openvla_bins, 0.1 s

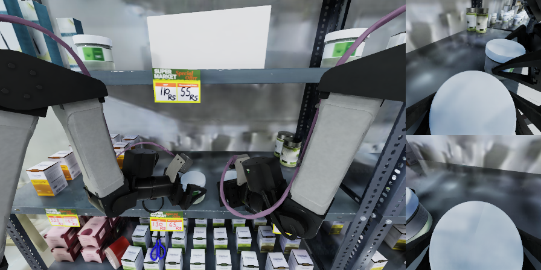R 94 156 508, -27 4 96, 96 -12 27, 88. L -27 153 504, 81 10 58, 53 30 -79, 89. Camera 377, -1 -93 -37

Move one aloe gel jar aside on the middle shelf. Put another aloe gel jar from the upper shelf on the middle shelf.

136 131 113 124 131 127 255 115 131 117 120 127 128 255
